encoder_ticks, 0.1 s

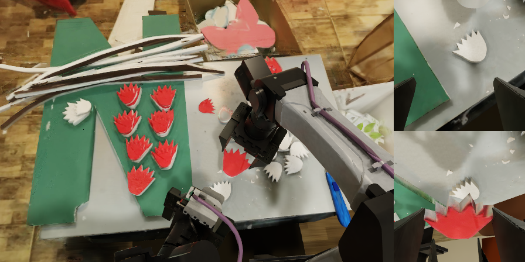R joints 16 102 77 -66 -5 54, 277 -155 87, -3 8 -100, -61 -79 -5, 72. L joints -78 88 40 8 -39 -27, 167 -58 76, 74 -45 -50, -53 -85 -2, 86. Camera 105 -42 700, 36 -2 -93, -7 -100 0
2234,3212,2929,1302,1993,2658,72,1157,3053,2506,2136,1605,1742,86

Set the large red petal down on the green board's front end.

2305,3192,2907,1311,2026,2698,65,1165,3053,2507,2147,1588,1748,86
